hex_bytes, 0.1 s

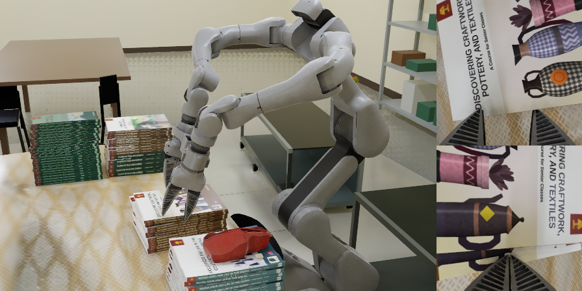R -178 769 1686, -31 94 -16, -89 -34 -29, 0. L -135 755 1450, -33 94 10, 94 32 9, 62. Camera 893, 0 34 94, 100 0 0

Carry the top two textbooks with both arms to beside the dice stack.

800800800800800800FFF81480B7F57F680D8017CB
